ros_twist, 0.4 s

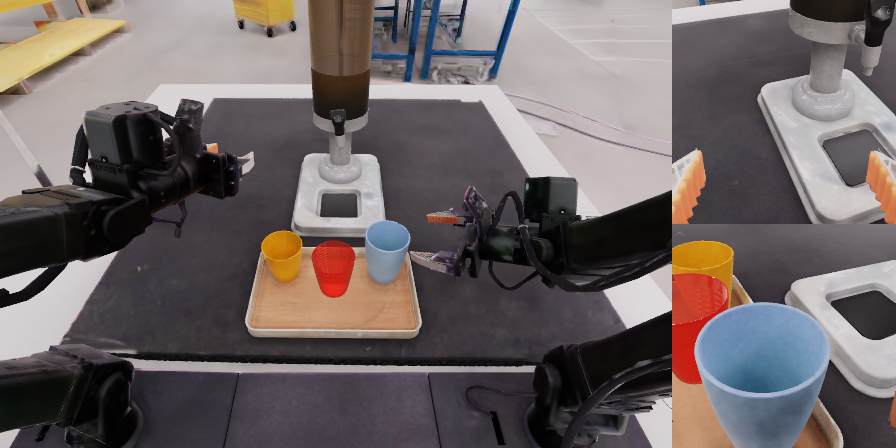R 270 -157 128, 44 84 -31, 89 -45 5, 90. L 341 167 243, 90 -35 -26, -37 -93 0, 65. Camera -138 -6 545, 72 0 -69, 0 -100 0

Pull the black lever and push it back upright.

right_twist: {linear: {x: 0.001, y: -0.001, z: 0.001}, angular: {x: 0.00, y: 0.00, z: 0.00}}
right_gripper: {position: 0.090}
left_twist: {linear: {x: 0.000, y: 0.000, z: 0.000}, angular: {x: 0.00, y: 0.00, z: 0.00}}
left_gripper: {position: 0.066}
